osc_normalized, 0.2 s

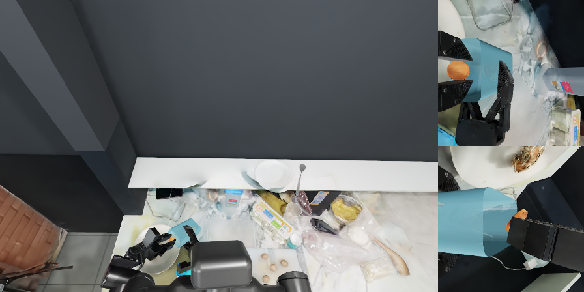R 375 172 77, 83 55 -12, 35 -35 87, 59. L 309 223 138, 52 -52 -68, -70 -71 0, 28. Camera -53 10 1303, 65 -2 -76, 0 -100 3

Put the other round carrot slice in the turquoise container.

[0.000, 0.000, 0.000, 0.000, 0.000, 0.000, 0.65, 0.084, -0.085, -0.113, 0.003, 0.000, -0.004, 1.00]
